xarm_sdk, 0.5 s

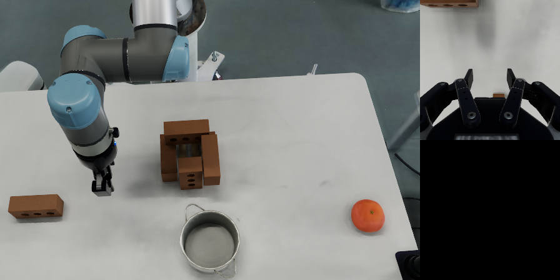R 590 156 115, 0 0 -100, 89 47 0, 59. Camera 842 485 973, -43 -17 -88, -40 92 2
arm.set_servo_cartesian([590.3, 156.1, 114.5, 179.9, 0.3, 117.7])
arm.set_gripper_position(575)

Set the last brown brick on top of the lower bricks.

arm.set_servo_cartesian([690.9, 23.5, 70.1, 179.9, 0.3, 117.1])
arm.set_gripper_position(570)
